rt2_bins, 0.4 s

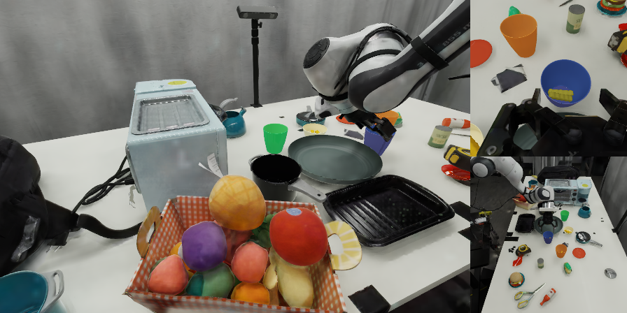R 628 -181 78, -23 -69 -69, -95 31 1, 88. Camera 398 512 386, 68 -52 -52, -62 -78 -4

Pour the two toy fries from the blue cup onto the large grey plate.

0 124 116 116 127 129 129 0
